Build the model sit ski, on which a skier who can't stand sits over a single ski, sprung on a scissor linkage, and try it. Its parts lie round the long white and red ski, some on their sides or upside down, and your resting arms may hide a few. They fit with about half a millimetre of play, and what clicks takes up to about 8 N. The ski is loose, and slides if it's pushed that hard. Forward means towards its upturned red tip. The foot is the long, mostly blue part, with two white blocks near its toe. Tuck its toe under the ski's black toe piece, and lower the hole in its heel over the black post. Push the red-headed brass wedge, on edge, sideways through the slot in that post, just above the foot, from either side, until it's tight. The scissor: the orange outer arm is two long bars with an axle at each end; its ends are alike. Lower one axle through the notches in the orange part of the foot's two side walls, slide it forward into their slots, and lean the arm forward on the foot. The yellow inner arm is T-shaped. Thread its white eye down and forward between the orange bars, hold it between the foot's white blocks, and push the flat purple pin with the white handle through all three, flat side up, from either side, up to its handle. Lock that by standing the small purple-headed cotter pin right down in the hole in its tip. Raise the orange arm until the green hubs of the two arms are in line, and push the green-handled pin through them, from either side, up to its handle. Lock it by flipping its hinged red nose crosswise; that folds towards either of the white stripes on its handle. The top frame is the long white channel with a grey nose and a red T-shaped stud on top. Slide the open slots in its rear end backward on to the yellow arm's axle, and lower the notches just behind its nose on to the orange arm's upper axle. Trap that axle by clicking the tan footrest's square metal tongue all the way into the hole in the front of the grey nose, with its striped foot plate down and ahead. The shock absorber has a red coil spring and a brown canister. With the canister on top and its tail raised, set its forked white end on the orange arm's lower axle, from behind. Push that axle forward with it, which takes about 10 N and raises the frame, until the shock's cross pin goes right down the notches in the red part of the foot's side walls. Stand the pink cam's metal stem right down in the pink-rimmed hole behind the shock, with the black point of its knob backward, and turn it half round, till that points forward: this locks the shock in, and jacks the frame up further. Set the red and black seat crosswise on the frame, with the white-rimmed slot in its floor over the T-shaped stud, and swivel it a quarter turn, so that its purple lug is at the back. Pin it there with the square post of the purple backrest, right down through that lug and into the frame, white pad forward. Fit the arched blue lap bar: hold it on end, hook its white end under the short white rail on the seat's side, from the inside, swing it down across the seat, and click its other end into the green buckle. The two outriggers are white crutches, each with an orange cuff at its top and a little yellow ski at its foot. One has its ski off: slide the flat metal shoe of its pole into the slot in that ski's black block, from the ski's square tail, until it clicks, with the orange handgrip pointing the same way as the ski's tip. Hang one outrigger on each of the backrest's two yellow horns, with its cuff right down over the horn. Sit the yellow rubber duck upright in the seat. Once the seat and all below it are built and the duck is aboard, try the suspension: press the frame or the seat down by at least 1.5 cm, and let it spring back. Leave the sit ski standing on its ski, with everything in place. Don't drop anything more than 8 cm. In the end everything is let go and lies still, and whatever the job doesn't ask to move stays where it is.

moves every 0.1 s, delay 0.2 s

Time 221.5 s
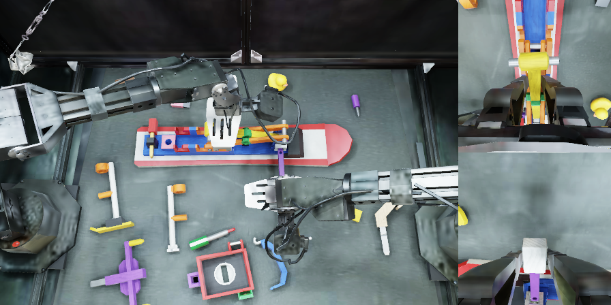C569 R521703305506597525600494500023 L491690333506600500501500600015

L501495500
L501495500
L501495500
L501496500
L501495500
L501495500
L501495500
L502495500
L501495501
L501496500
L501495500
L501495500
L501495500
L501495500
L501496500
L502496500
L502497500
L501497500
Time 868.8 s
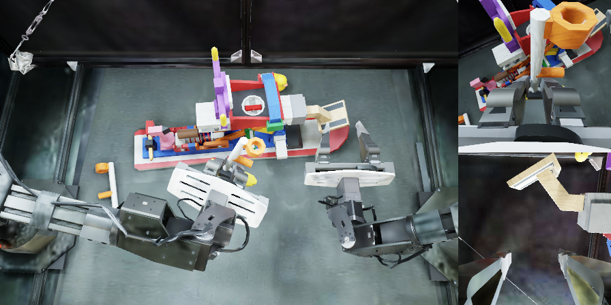C569 R549666330506517598600499494048 L494657308513571570593516466011

R511498508496507503500 L495495500493497494490
R511498507496507503500 L496495500493497494490
R510498507496506503500 L496496501494497495490
R509499507497506503500 L496496501494498495490
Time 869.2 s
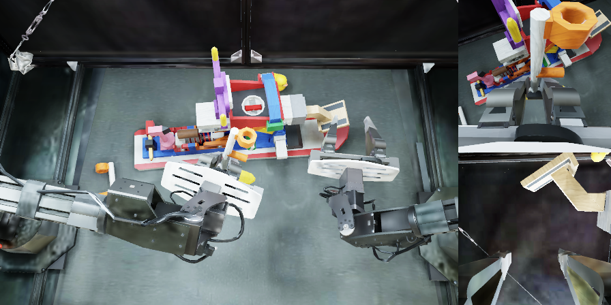C569 R553666332514521597599501486048 L492656308515575565595508469011

R508499507497506503500 L496495500494498495490
R509498507497506503500 L497495501494498495490
R507498505498504503500 L498496499496498496490
R504498504499502502500 L499497500497498497490
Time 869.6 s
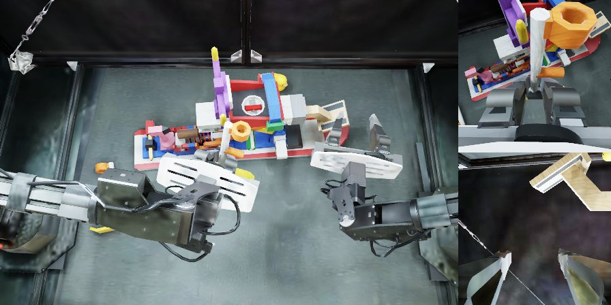C569 R555666334519525595598503480048 L491655309516578561596503471011

R501499503 L499498499
R501499503 L499497499
R501499502 L500498499
R501499502 L500497499
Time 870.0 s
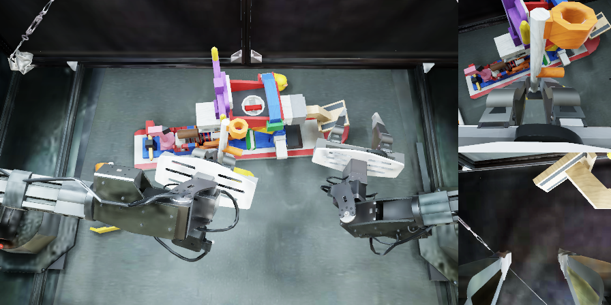C569 R556666334520525595598503478048 L491655309516578560596502472011

R502499502 L500497499
R501499502 L500497499
R501499502 L500497499
R501499502 L500497499
R501499502 L500498498
R501499502 L500497499
R501499502 L500498499
L500497499
L500497499
L500497499
L500497499
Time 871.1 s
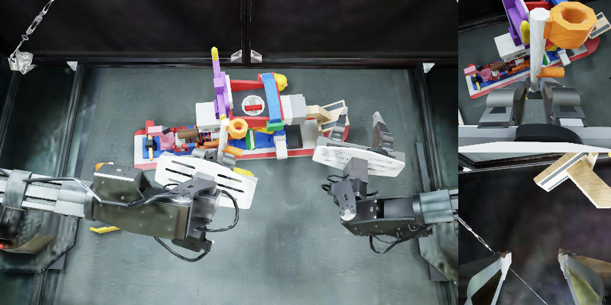C569 R556666335520526594597504478048 L491655309516578560596502472011

R510500505496507503500 L495498504493497494490
R520500509492514506500 L491498509487494489490
R526500511490518508500 L492500512489494490490
R527500510490518508500 L495504512494496494490
R527501508490518509500 L498506507497499498490
R526500506490518510500 L499504504
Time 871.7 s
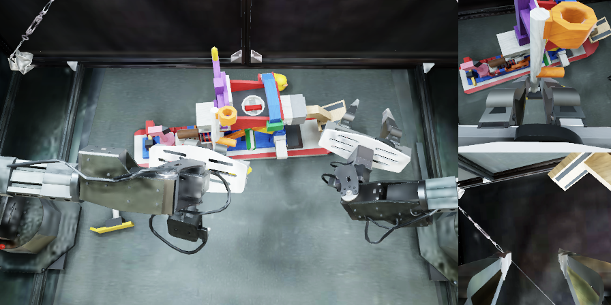C569 R564666338535537586591509459048 L488656313520582553597491478011

R524500503489517511500 L500502503
R523500502489517511500 L500502502
R521500501489517512500
R519499500490516512500
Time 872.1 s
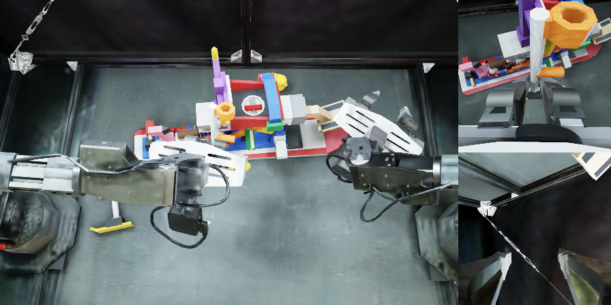C569 R573666339546552572578514439048 L488658315520583553597491478011

R517499498490516513500
R515498497490516514500 L501498499
R513497497490515515500
R512496496491515515500
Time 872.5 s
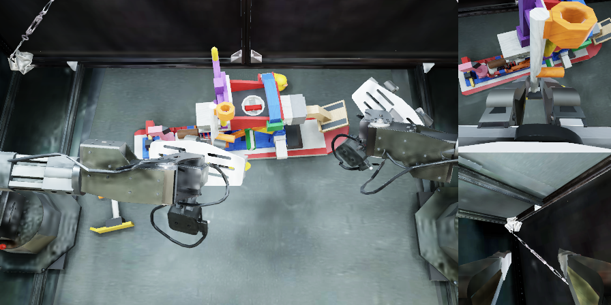C569 R580665339550568555562517423048 L488658315520583552597490478011

R509495495491514516500
R508493495492514516500
R506492495492514517500
R504490495493513518500
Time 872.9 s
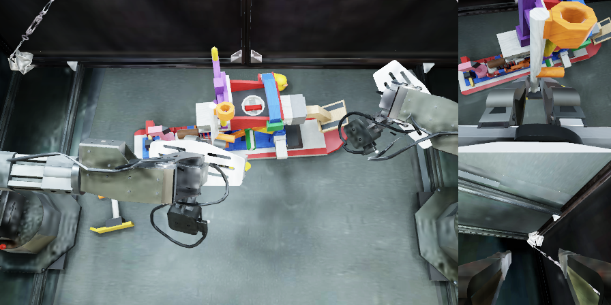C569 R584663338544581538543518412048 L488658315521583552597490478011

R502488496493513519500
R501487496494513519500
R498484496495512520500
R497482496496511520500
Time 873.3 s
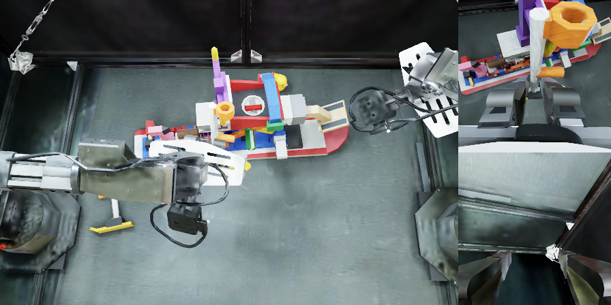C569 R586659336530592526524519405048 L488658315521583552597490478011

R496480496497509520500
R496480497498508519500
R496485499498506515500
R495488499499505512500
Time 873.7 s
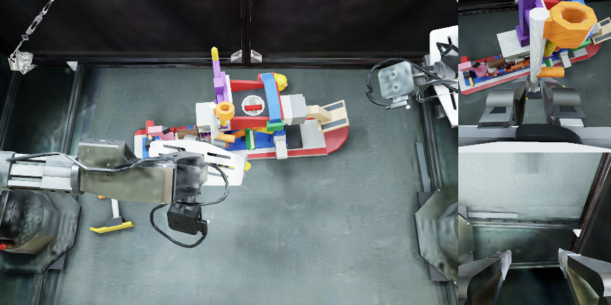C569 R586652335511597520507520402048 L488658315521583552597490478011

R494489500500503510500
R495490500500502508500
R495491500500502507500
R495492500500502507500
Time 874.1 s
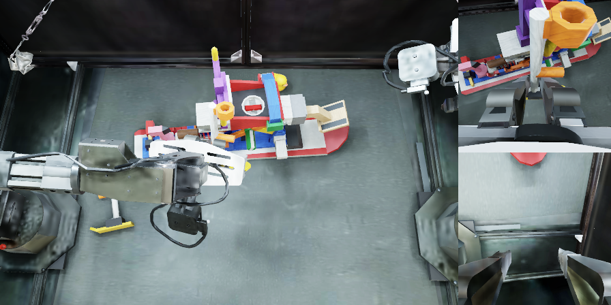C569 R586647335500598520500520402048 L488658315521583552597490478011

R495492500499502507500
R496493501499502506500
R496496501499501504500
R496498501
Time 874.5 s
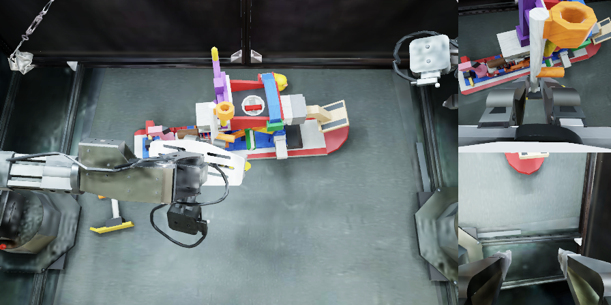C569 R585644335494598520496520402048 L488658315521583552597490478011

R496500501
R496501502
R496501502
R496501502
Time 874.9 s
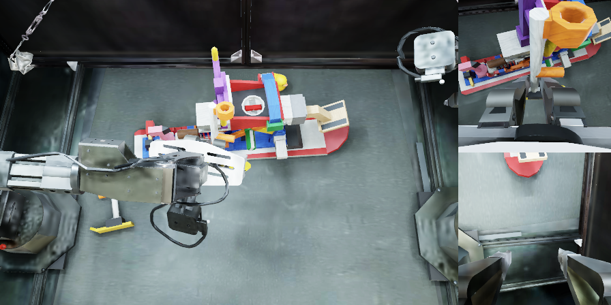C569 R585644334493598520495520402048 L488658315521583552597490478011

R496501501
R496501501
R496500501
R496501501
R496501501
R496501501
R496501501
R496501501 L499500501500501499490
R497501501 L499501502501502498490
R496501502 L498504503501502498490
R496501501 L497506503501502499490
R496501501 L496508504501502499490
R496501501 L496507504502502499490
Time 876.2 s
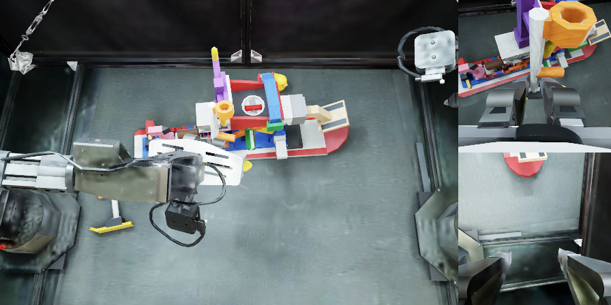C569 R585644335493598520495520402048 L488658315525582552596487475011

R496501501 L497507503
R496501501 L497508502
R496501501 L498509501
R496501501 L498509501
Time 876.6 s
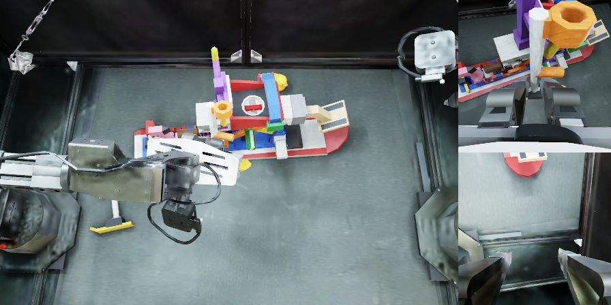C569 R585644335493598520495520402048 L488659316527581552595486473011

R496501501 L497507501
R497501501 L497506501
R498501501 L498505500
L498505500
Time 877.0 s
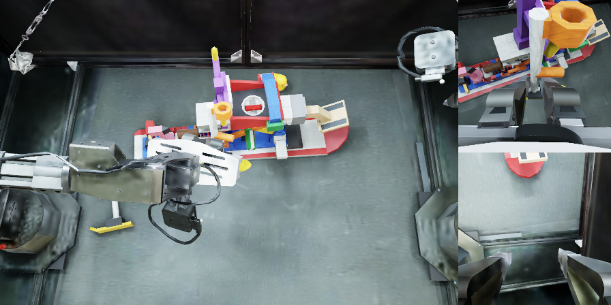C569 R585644334492598520495520402048 L488659316527581553595486472011

L497505500
R499500502 L498505500
L498506501
L498506500
L498505501
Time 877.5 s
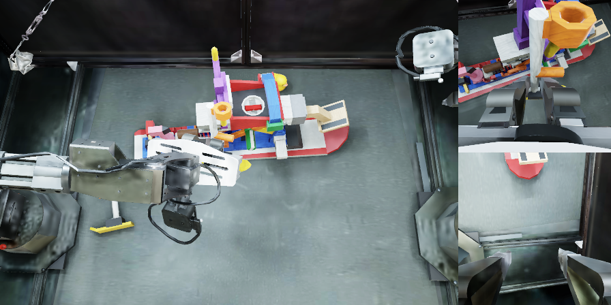C569 R585644335492598520495519402048 L488660316527581553595486473011

L498504500
L499503501
L499502501
L499502500
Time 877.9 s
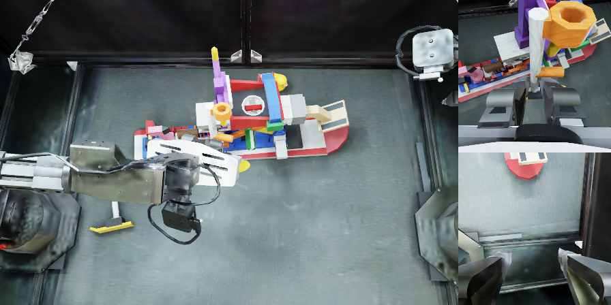C569 R585644335492598520495519402048 L488660316527581553595486473011

hold
L499503501
L499502501
hold
hold
L500502500
L499502501
L499502501
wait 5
L500500501499501500490
L500501501499502501490
L500502501
L500503500
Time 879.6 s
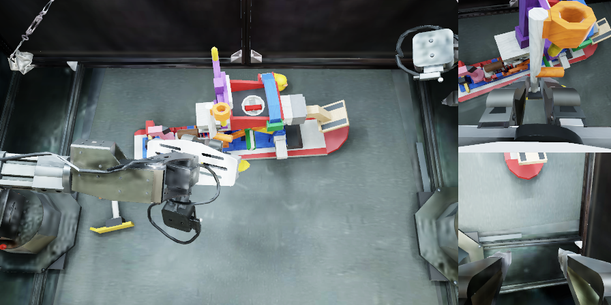C569 R585644335492598520495519402048 L487661317527581552595486473011

L500504499501501500490
L500505500
L500505500
L501504499501501500490
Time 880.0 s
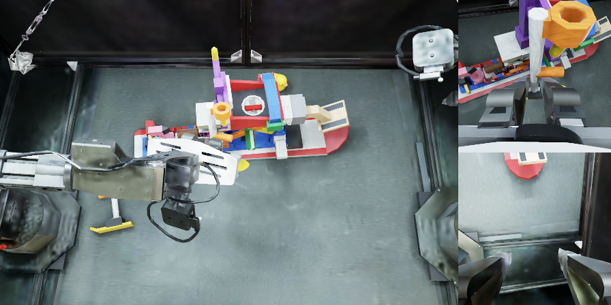C569 R585644335492598520495519402048 L487662317527581552595487472011

L500505499
L500505499502501501490
L501506499
L501506499
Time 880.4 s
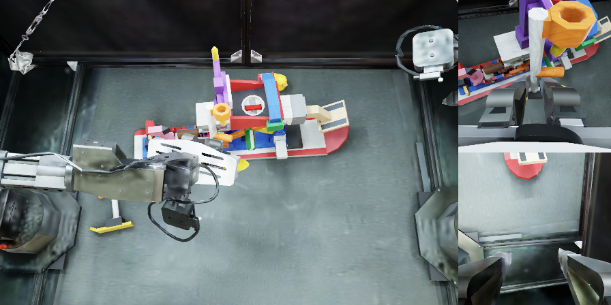C569 R585644335492598520495519402048 L487663318527580553595487471011

L501508499503501501490
L501509500505500502490
L501509500506501502490
L501509501507501503490
